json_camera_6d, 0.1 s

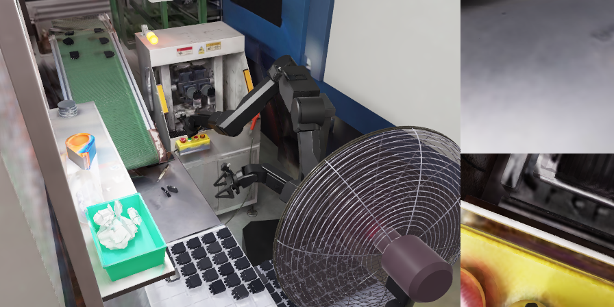R -241 -99 2366, -33 55 77, 70 -40 59, 0. L -57 158 1744, -88 44 19, -11 -56 82, 75. Camera 1235, 0 -83 -56
{"right": {"position": [-0.241, -0.099, 2.366], "rotation": [-0.634, -0.733, 0.247, 0.698, -0.404, 0.592], "gripper": 0.000}, "left": {"position": [-0.057, 0.158, 1.744], "rotation": [-0.472, -0.697, -0.541, -0.106, -0.564, 0.819], "gripper": 0.075}}

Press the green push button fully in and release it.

{"right": {"position": [-0.240, -0.101, 2.359], "rotation": [-0.643, -0.722, 0.256, 0.693, -0.407, 0.595], "gripper": 0.000}, "left": {"position": [-0.057, 0.158, 1.744], "rotation": [-0.472, -0.697, -0.541, -0.106, -0.564, 0.819], "gripper": 0.076}}
